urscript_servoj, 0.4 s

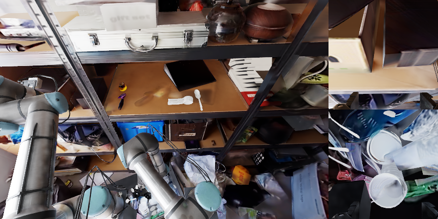R joints 130 -2 107 -174 -68 -135, 98 138 -758, -50 6 -86, -15 -99 1, 88. L joints 108 -114 107 -110 -100 -163, 380 464 120, 48 -3 -88, -3 -100 2, 88. Camera -129 -66 637, 67 -1 -74, -3 -100 -2
servoj([2.2753, -0.0388, 1.8752, -3.0346, -1.1877, -2.3591]) # right
rq_move(0) # right
servoj([1.8797, -1.9849, 1.8600, -1.9162, -1.7406, -2.8504]) # left
rq_move(0) # left

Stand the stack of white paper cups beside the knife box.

servoj([2.2629, 0.0064, 1.8387, -3.0209, -1.1675, -2.3929]) # right
